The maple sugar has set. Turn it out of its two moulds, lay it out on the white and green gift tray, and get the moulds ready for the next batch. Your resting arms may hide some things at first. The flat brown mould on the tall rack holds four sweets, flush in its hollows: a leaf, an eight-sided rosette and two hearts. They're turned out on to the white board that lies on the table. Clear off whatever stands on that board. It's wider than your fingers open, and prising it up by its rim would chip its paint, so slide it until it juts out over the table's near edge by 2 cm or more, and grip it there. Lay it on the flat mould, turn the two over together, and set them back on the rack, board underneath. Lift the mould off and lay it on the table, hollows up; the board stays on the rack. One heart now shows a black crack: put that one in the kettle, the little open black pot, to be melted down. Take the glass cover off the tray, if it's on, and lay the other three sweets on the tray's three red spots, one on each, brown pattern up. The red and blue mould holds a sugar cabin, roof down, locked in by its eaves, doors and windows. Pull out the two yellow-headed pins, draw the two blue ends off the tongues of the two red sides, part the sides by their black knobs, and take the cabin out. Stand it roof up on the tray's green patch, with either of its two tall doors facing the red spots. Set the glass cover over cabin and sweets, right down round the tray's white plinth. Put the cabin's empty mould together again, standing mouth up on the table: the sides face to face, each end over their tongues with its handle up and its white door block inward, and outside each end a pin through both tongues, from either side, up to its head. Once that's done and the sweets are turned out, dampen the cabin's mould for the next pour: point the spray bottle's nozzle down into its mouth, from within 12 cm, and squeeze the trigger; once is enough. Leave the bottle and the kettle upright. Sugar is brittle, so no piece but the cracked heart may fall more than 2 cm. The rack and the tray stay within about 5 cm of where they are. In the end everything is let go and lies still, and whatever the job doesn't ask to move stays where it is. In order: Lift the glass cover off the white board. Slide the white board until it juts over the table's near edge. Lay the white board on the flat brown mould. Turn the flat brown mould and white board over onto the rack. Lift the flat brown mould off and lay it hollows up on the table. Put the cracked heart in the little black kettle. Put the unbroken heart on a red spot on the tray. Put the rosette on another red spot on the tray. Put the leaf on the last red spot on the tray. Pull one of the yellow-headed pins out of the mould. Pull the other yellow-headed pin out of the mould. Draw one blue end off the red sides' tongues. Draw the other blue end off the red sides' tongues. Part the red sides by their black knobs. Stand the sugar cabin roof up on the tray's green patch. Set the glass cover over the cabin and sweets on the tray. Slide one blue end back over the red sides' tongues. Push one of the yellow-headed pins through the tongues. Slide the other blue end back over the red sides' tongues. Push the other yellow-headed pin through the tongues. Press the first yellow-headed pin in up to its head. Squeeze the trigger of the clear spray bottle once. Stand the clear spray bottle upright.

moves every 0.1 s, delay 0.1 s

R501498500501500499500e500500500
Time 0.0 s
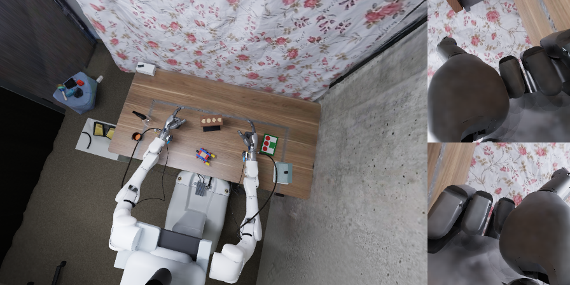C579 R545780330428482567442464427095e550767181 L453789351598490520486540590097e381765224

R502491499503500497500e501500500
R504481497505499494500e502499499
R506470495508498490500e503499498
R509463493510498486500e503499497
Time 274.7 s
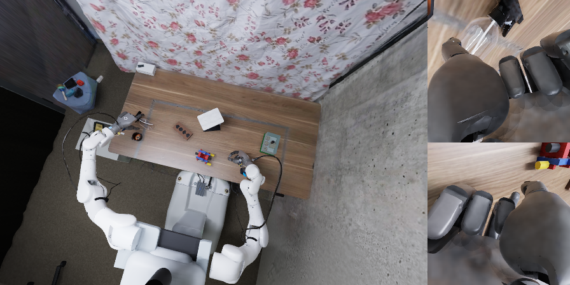C579 R525803286422563497450436442011e557763175 L370807347505598521536479591083e352733232

L501499501
L501500500
hold
L501511502
L501522504
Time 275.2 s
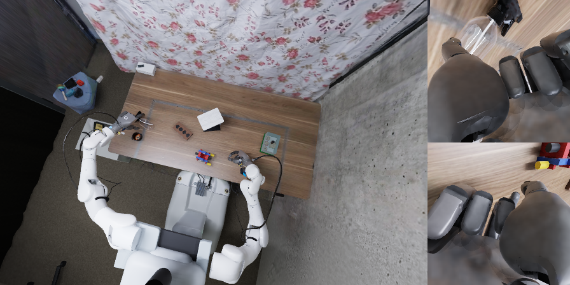C579 R525803286422563497450436442010e557763175 L370808348505598521537478590083e353733233

L503529505501500500500
L504528508
L503516506
L503507505
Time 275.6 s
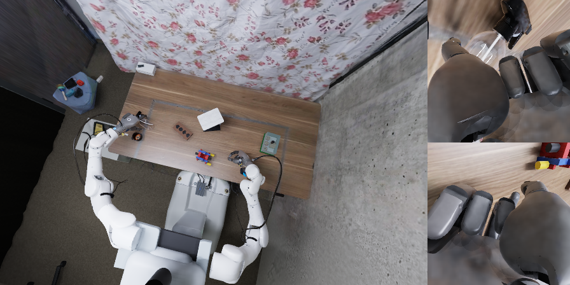C579 R525803286422563497450436442010e557763175 L370819349504597522537478590083e358736238

L502504505
L501506501501499500480
L502502501501500499480
L500502498500500500492
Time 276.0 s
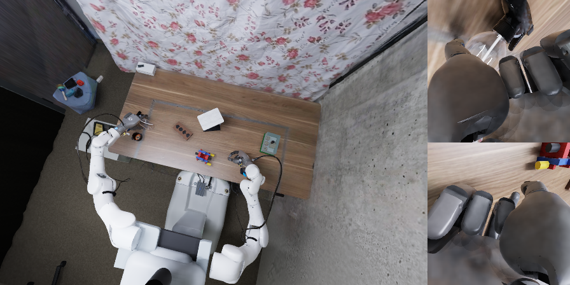C579 R525803286422563497450436442010e557763175 L371820351505597524536476590069e361736241

L498501499
hold
L497501499
hold
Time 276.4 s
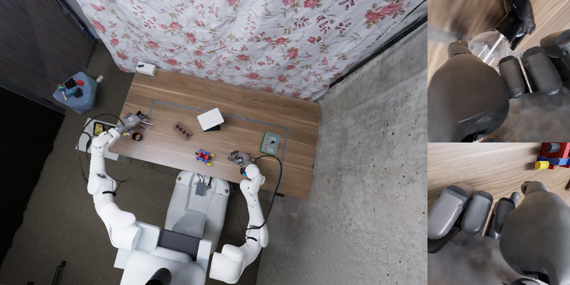C579 R525803286422563497450436442010e557763175 L371820350505597523536476590064e361737241

L499500499500500500460
L500500500500500500460
L500500500500500500460
L500500500500500500460
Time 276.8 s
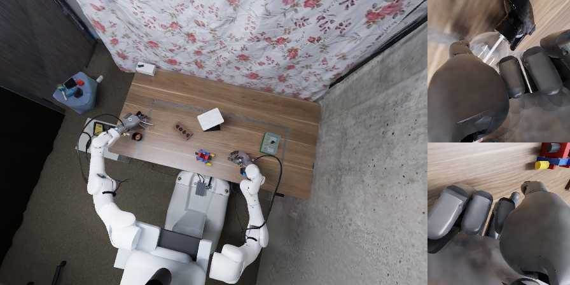C579 R525803286422563497450436442010e557763175 L370820350505597523536477590059e360736240

L500500500500500500460
L500490500
L500481500
L499474500
